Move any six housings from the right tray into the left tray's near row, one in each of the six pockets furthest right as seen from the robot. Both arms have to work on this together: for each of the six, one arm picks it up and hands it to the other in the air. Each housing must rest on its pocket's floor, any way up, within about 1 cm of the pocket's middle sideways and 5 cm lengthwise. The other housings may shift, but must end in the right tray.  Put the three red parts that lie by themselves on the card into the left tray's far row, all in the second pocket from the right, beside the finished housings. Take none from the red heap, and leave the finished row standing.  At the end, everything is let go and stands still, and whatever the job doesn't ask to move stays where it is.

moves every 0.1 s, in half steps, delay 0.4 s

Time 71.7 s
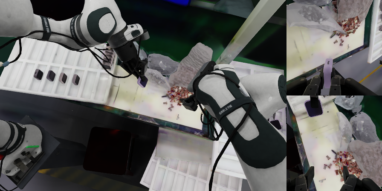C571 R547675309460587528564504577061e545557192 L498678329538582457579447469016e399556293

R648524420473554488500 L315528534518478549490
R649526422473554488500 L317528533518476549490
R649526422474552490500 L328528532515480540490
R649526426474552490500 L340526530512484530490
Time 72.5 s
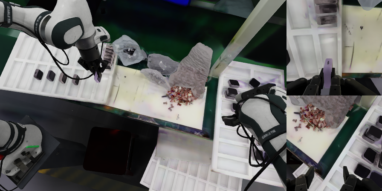C571 R591680288482596522594510532061e548556187 L447691340501596473598494480016e386551288

R650544441473550492500 L479530500
R646552446474548494500 L487534501
R615568459476538495500 L492538502
R587582472480528497500 L497540502
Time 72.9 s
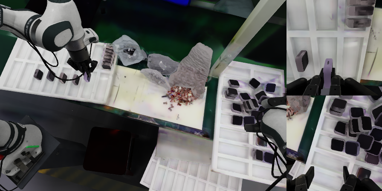C571 R613681277493599516600507504061e552557187 L435696343498597475599498484016e385550289

R554588486485518497500 L500540500
R536588494487510498500 L503538498
R525566500491506496500 L503526498
R523544503493504495500 L502516499
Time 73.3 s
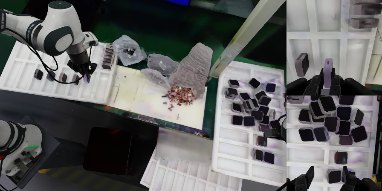C571 R632686269498600508598503482061e558561191 L434701343497597476599499484016e387551291

R522526502494502494500 L503506501
R522518499495502496500
R521516497495502496500 L504496503
R520518496495502496500 L504496503
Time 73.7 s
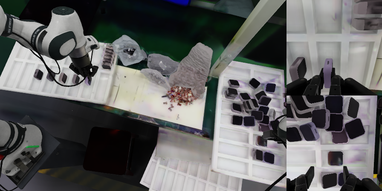C571 R634695268497600504597504476061e563566195 L434706342497597476599499484016e390553294

R516518496495502496500 L504496503
R511516499 L503496501
R505510502
R502504503
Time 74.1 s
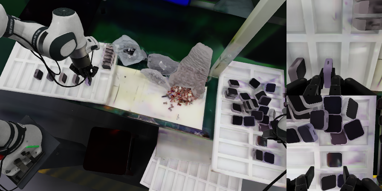C571 R636696268498600504597503476061e564567195 L434707342497597476599499484016e390553294

hold
R500496500 L496500500
R499496498
R498496497
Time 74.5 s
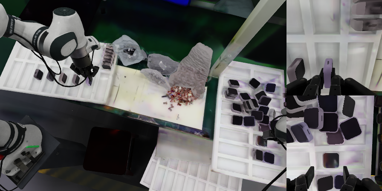C571 R637698268499600502597501475061e565568196 L434706343497597477599499483016e390553294

R498498497
R496498497
R496498497
R496498497
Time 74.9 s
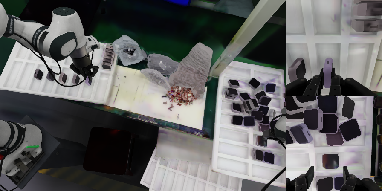C571 R638698268500600502597501475061e565569197 L434706343497597477599499484016e390553294

R496498497
R496498497
R496516497 L500506500
R498536497 L500512500
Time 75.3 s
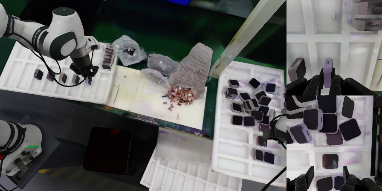C571 R638698268500600502597501475061e565569197 L434706343497597476599499484016e390553294

R498558497502498499500 L500516500
R500576496 L501518502
R501572497 L502516503
R501560497 L505514504
R503542501 L505510504
R504530503 L506508506
R504524503 L506506506503502498530
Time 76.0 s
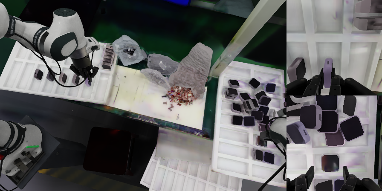C571 R637704268500600502597500475061e566571198 L433708342496597475599500484016e391554295

R504524503 L504506507503502498530
R504526503 L503506505503502498529
R504528503 L502504503502500499520
R505528504 L500504500500500500511
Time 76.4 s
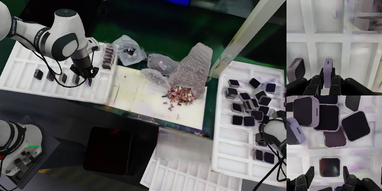C571 R637710267500600502597500475061e568573200 L434708342496597475599500484016e392554296

R505528504
R505522504
R505518504
R503516505
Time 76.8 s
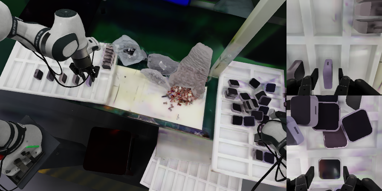C571 R637713267501600502597500475061e569574201 L434709343496597476599500484045e392554296

R503516505
R503516505
R503514505
R500512504
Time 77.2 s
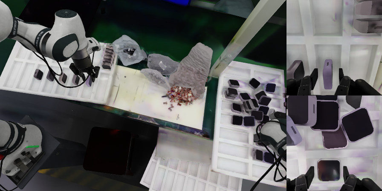C571 R637714267501600502597500475061e569575201 L434709343496597476599500484046e392554296

R499508503
R497504502
R497496504
R497494504
R497494504
